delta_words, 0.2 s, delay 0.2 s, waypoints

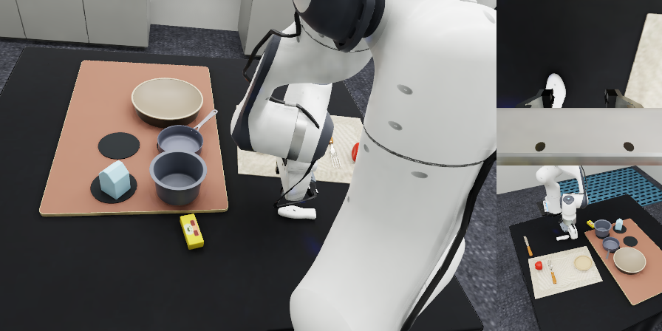R 179 649 636, 0 100 -1, -11 1 99, 60. Camera 727, 10 69 72, 99 -15 0

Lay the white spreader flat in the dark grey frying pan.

R right 37 down 8 near 37 cw 5 open 1
